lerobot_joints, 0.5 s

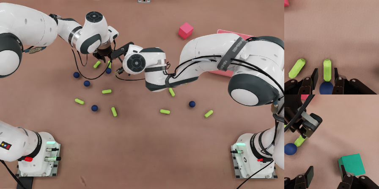R joints 52 40 6 -98 -51 154 66, 432 95 80, 47 16 -87, 52 -84 13, 58. L joints -23 27 -10 -122 10 147 -42, 483 214 47, 2 0 -100, 3 -100 0, 35. Camera -107 9 1032, 36 1 -93, 1 -100 0
{"right_j1.pos": 51.9, "right_j2.pos": 40.3, "right_j3.pos": 5.6, "right_j4.pos": -97.8, "right_j5.pos": -51.3, "right_j6.pos": 153.9, "right_j7.pos": 66.1, "right_grip.pos": 65, "left_j1.pos": -23.4, "left_j2.pos": 26.7, "left_j3.pos": -10.5, "left_j4.pos": -121.7, "left_j5.pos": 9.5, "left_j6.pos": 147.4, "left_j7.pos": -41.7, "left_grip.pos": 40}

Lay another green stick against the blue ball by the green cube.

{"right_j1.pos": 41.7, "right_j2.pos": 28.8, "right_j3.pos": 11.8, "right_j4.pos": -111.6, "right_j5.pos": -43.7, "right_j6.pos": 151.4, "right_j7.pos": 48.9, "right_grip.pos": 66, "left_j1.pos": -23.7, "left_j2.pos": 20.4, "left_j3.pos": -13.0, "left_j4.pos": -126.6, "left_j5.pos": 7.0, "left_j6.pos": 145.1, "left_j7.pos": -46.9, "left_grip.pos": 40}
